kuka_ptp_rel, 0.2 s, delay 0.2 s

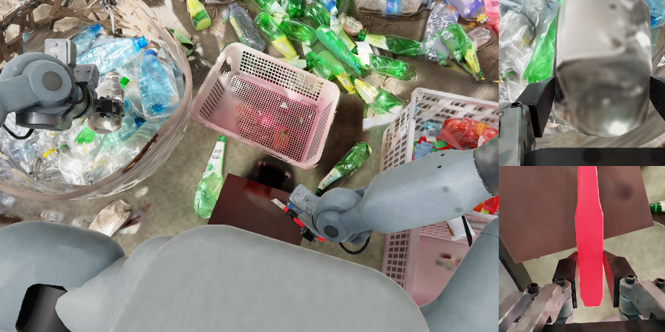R joints -145 -71 60 126 111 -23 33, 197 -107 215, -2 3 -100, 93 -36 -3, 22. L joints 50 27 7 -131 -148 27 -44, 289 409 404, 18 10 -98, 30 -95 -4, 71. Camera 100 24 1209, 20 6 -98, 28 -96 0

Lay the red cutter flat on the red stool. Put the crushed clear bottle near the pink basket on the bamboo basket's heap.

R: PTP_REL {A1 -1.96, A2 -1.92, A3 2.84, A4 -0.32, A5 5.82, A6 2.02, A7 4.62}
R: GRIP(0.0)
L: PTP_REL {A1 2.15, A2 1.99, A3 2.50, A4 2.24, A5 1.43, A6 -2.84, A7 4.15}
L: GRIP(30.1)
